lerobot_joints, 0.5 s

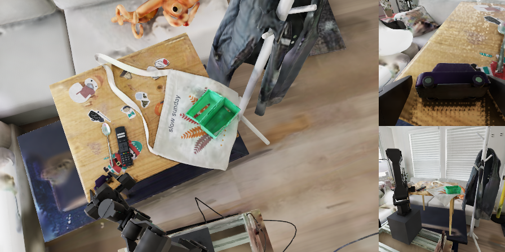R joints 46 111 25 59 16 8, 314 254 14, 80 42 -43, 47 -88 1, 86. Camera 113 -19 1105, 29 -7 -96, -26 -96 0
{"j1.pos": 45.8, "j2.pos": 111.5, "j3.pos": 25.4, "j4.pos": 59.1, "j5.pos": 16.1, "j6.pos": 7.9, "grip.pos": 100}

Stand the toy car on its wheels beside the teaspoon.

{"j1.pos": 43.4, "j2.pos": 100.5, "j3.pos": 40.7, "j4.pos": 12.2, "j5.pos": 10.5, "j6.pos": 11.5, "grip.pos": 100}
